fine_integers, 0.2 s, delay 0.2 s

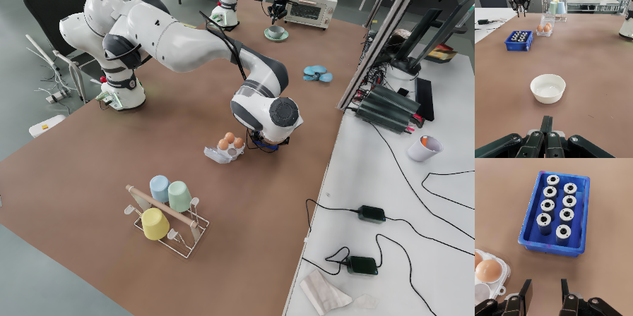R 733 -535 129, -14 48 -87, 96 27 0, 38. L 420 308 202, 8 -86 -50, -100 -9 0, 0. Camera 832 -1083 769, -21 54 -82, 89 45 6
73311,-53547,12905,-16265,-21480,-4286,3803,42039,30794,20161,16665,-15304,9601,20

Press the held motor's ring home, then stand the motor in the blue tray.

done
